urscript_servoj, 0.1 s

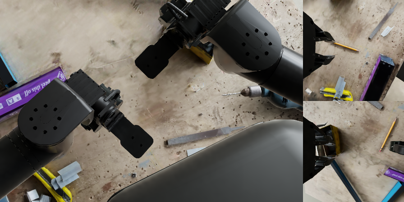R joints -8 -28 36 -110 71 18 84, 424 -154 118, 31 1 -95, 88 38 29, 37. L joints -45 35 -88 -103 -42 7 -76, 323 63 58, 2 0 -100, -40 92 0, 44. Camera 162 20 898, 17 -8 -98, -41 -91 0
servoj([-0.1409, -0.4857, 0.6251, -1.9162, 1.2309, 0.3081, 1.4725]) # right
rq_move(167) # right
servoj([-0.7778, 0.6150, -1.5411, -1.8041, -0.7281, 0.1229, -1.3297]) # left
rq_move(150) # left

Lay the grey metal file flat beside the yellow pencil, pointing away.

servoj([-0.0371, -0.4400, 0.6572, -2.0205, 1.3243, 0.4510, 1.5475]) # right
rq_move(151) # right
servoj([-0.6449, 0.6969, -1.4833, -1.9637, -0.7761, 0.4489, -1.3573]) # left
rq_move(145) # left
